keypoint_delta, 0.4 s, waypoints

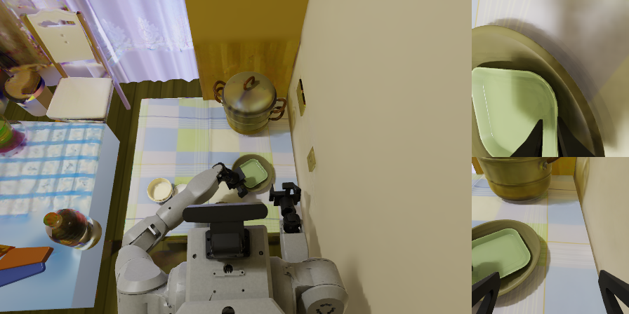R 194 1217 468, -5 38 92, 100 0 5, 89. L 20 1344 538, 50 85 12, -74 50 -45, 12. Camera 1377, -1 89 45, 100 1 0

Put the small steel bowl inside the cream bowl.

R500500500504500500496500500 L462427479472512449496510488
